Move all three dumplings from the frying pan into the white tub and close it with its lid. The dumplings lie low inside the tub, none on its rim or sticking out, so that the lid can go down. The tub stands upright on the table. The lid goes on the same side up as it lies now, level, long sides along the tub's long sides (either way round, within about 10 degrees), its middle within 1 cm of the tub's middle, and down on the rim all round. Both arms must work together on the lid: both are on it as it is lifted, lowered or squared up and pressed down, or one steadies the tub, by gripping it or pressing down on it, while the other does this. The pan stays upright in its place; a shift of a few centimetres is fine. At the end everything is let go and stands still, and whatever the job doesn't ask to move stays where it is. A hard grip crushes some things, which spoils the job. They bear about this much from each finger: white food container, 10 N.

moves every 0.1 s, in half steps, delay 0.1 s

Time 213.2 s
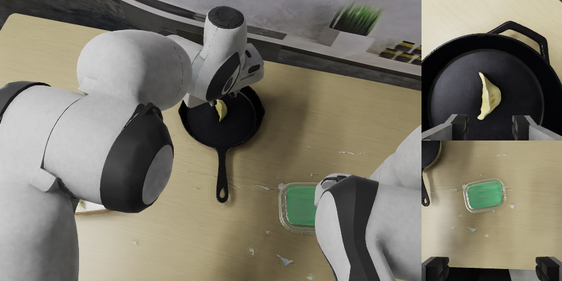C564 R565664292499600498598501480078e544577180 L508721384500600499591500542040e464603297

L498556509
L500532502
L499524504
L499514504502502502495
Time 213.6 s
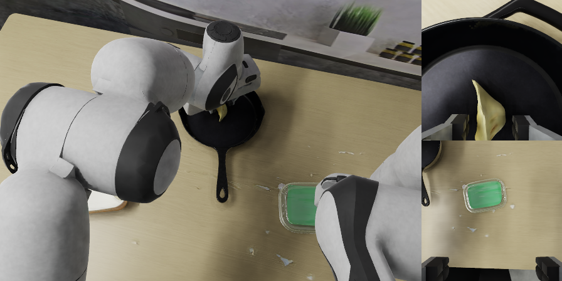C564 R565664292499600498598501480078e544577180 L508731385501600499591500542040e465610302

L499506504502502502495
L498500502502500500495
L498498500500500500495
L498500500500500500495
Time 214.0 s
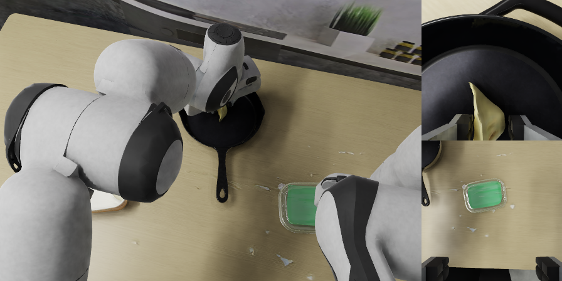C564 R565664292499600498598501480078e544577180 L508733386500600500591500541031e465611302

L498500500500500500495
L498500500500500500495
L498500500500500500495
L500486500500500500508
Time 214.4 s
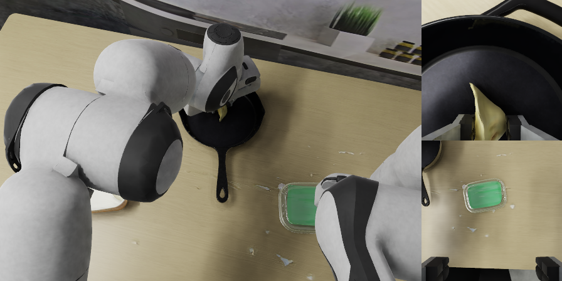C564 R565664292499600498598501480078e544577180 L508733386500600500591500541028e465610302

L500472500
L497436497
L494410493
L464406467500502500500
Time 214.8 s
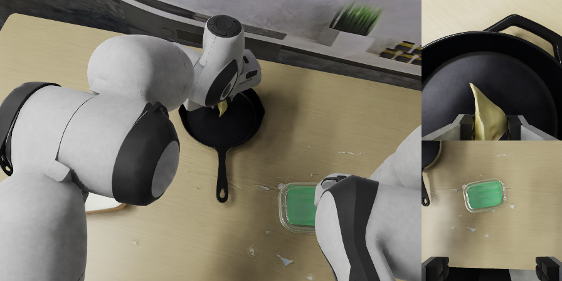C564 R565664292499600498598501480078e544577180 L507724386500600501591500541028e464605299

L436422443498504500500
L407464416500504500500
L403490413500506498500
L401504407502506498500
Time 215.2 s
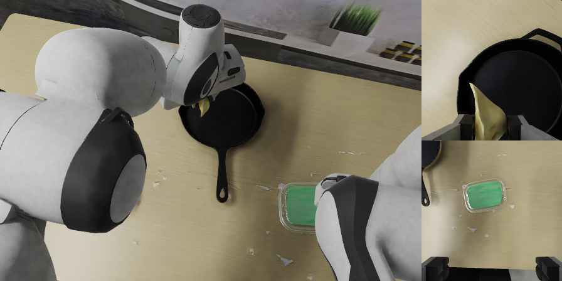C564 R565664292499600498598501480078e544577180 L493711374499600500592501539028e457590287

L400502410502506498500
L400494412
L400496412500506500500
L401498414500506500500
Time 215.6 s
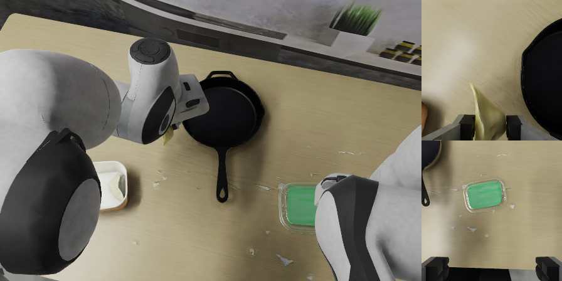C564 R565664292499600498598501480078e544577180 L472711356500600500594500535028e449581274

L401498414500506500500
L401496414
L400498412502506500500
L411498422502506500500
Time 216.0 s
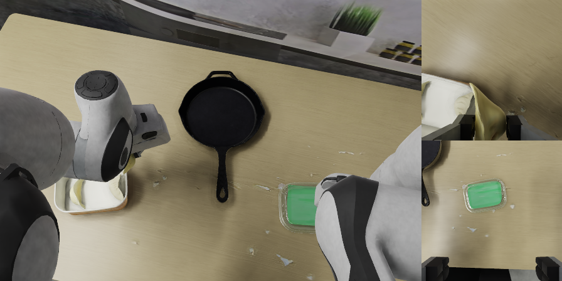C564 R565664292499600498598501480078e544577180 L452711338499600500595501531028e444575262

L423498431
L452496458500504500500
L470498474
L488500492
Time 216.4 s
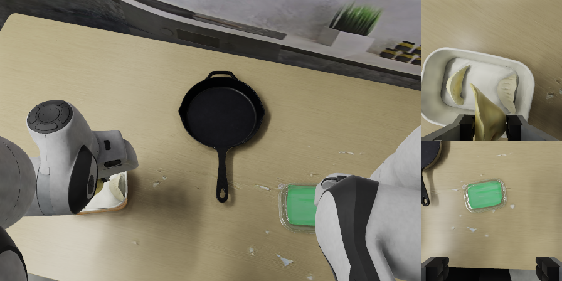C564 R565664292499600498598501480078e544577180 L438711325499600500596500529028e441572252

L495500497
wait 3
L493506506
L488514509
L476536514
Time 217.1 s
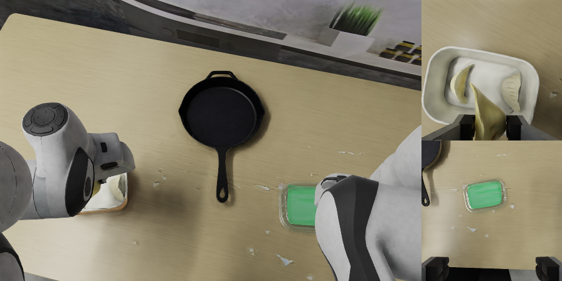C564 R565664292499600498598501480078e544577180 L436711325500600500596500528028e440572253

L473554516
L482562512
L494560508
L503548503
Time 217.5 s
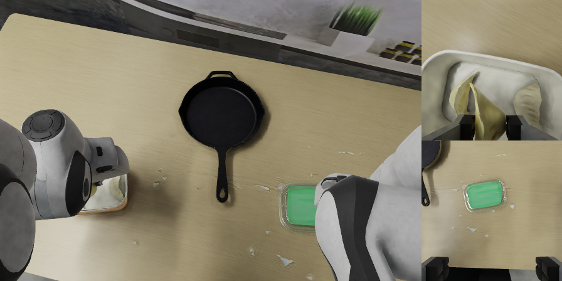C564 R565664292499600498598501480078e544577180 L432721327499600500596501528028e439576265

L501540504
L501530504
L500526502
L500516502502500498514
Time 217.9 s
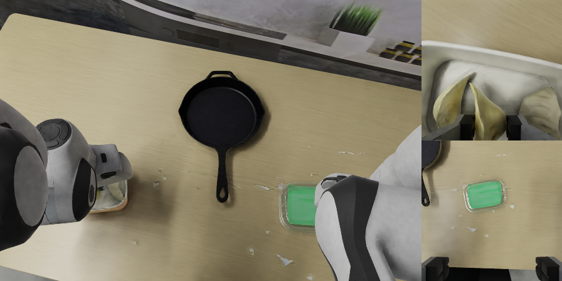C564 R565664292499600498598501480078e544577180 L432729327499600500596501528028e438580274

L500508502502500498509
L500500502500500500505
hold
hold
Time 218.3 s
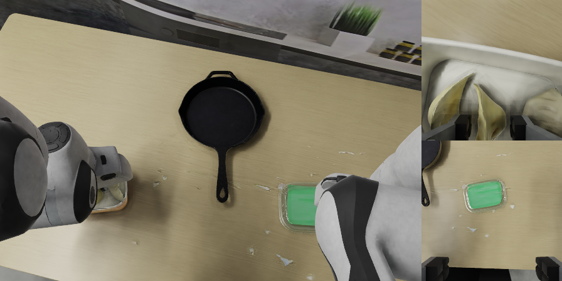C564 R565664292499600498598501480078e544577180 L432730327500600501596500528035e437581276

hold
hold
L500486500
L500474500
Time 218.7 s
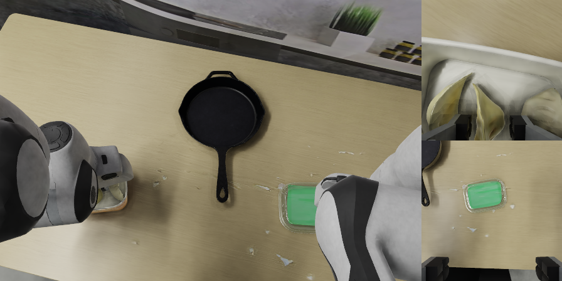C564 R565664292499600498598501480078e544577180 L432730327500600500596500528035e438580275

L502436498
L503412493
L506400474500500500520
L509410457498500500520
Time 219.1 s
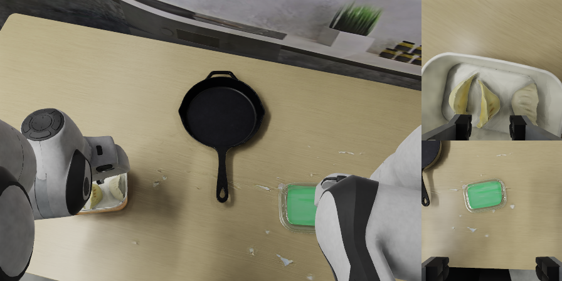C564 R565664292499600498598501480078e544577180 L432716327500600501596500528040e439575261

L509444459498500500511
L508466474
L504492491
L503500497
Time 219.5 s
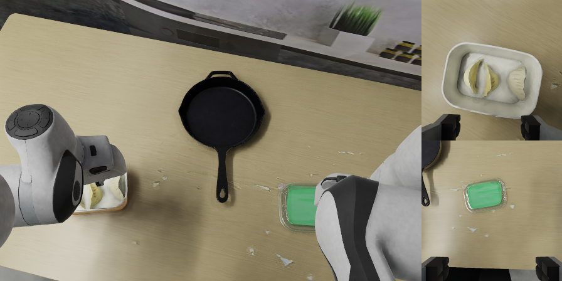C564 R565664292499600498598501480078e544577180 L433705320500600500596500528056e441570241

hold
hold
hold
hold
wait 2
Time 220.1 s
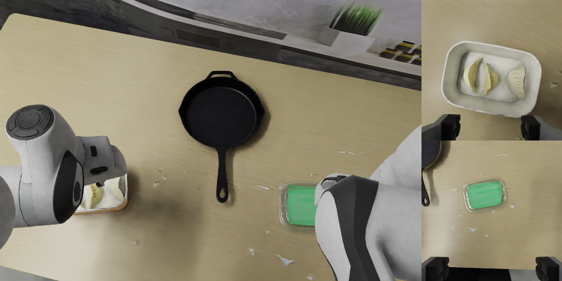C564 R565664292499600498598501480078e544577181 L434705320500600500596500528056e441570241

hold
R503506503500494500500 L512502499500506500500
R505512505500490500500 L524504499500512500500
R513530513500476500494 L557506499500528498500
R517542519500466500494 L580506499500542498500
R525560527502454502488 L611508500500554498494
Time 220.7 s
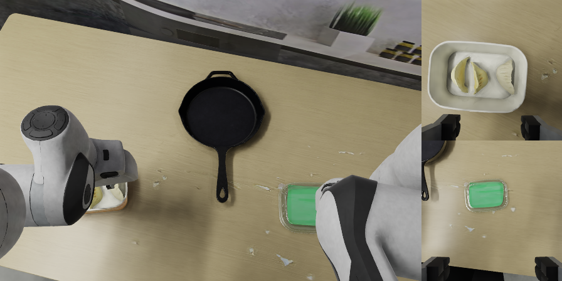C564 R566667294499600498600500493071e545575184 L442706320500600500599500513056e442570241

R530570532502442502500 L621510500500560500494
R535578535502436500488 L627510500500562500490
R533580538502434500500 L625510501500562498494
R533578540502434502481 L623510501500562498494
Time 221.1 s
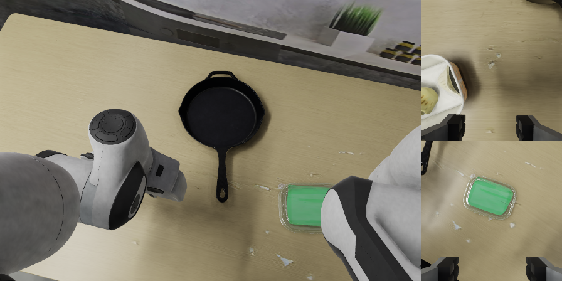C564 R572682300500600499594500535056e551572200 L467707319499600500595501468040e446571246

R535578537502434502488 L625512501500564498507
R535576537502438500493 L625514501500564500500
R531574536502438500508 L623516501500564500500
R528570535504440509500 L621522501501562496500
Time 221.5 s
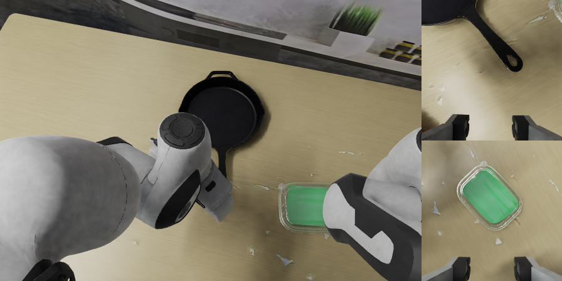C564 R579698307501600500566500575039e556571220 L493710319500600500569500427039e453573254

R528564533506446517500 L624528503502560489500
R519542522505466515500 L570518503502534491500
R518544525505464513500 L568520503502534491500
R510530516504472509500 L537508502503526495500
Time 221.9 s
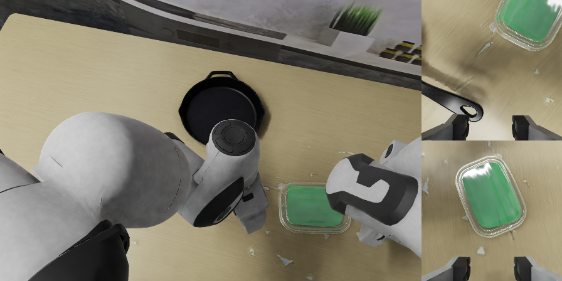C564 R584709312492600501537502593039e557575237 L514715319505600501538499408039e460578265

R519546522505466513500 L582524498502536491500
R517544523505460513500 L582528500504544491500
R520550524505462515500 L599528502504544489500
R514534517504474509500 L564520502501530494500
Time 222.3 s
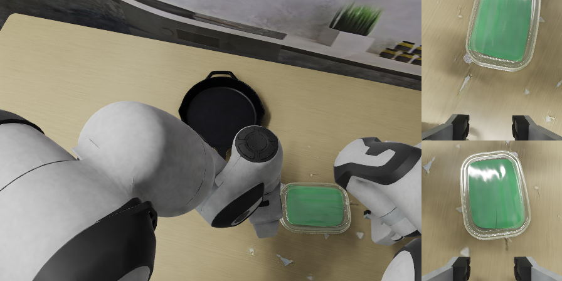C564 R586716315484599501515501599039e558579247 L527718319511599502514500401039e464582271

R507516511504486507500 L536508504501518496500
R499504504501494504500 L511500502500508498500
R500502502 L504500499
hold
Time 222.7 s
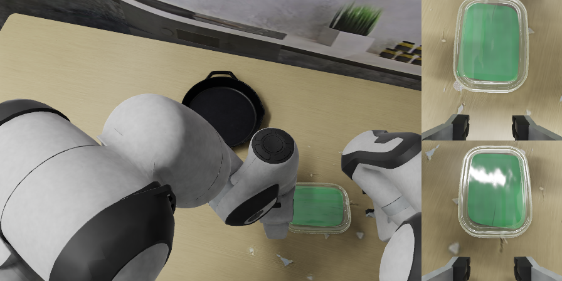C564 R588721318479598501502499600039e561582253 L536721319514599500499500400039e468586276

hold
hold
hold
hold
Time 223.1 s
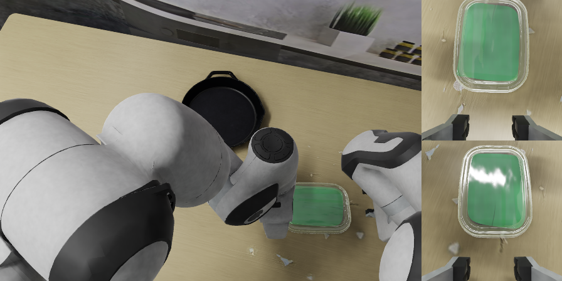C564 R588721318479598501502500600039e561582253 L536721319514599500499500400039e468586276

hold
hold
hold
R498512502 L502510500
R498522502 L502520502
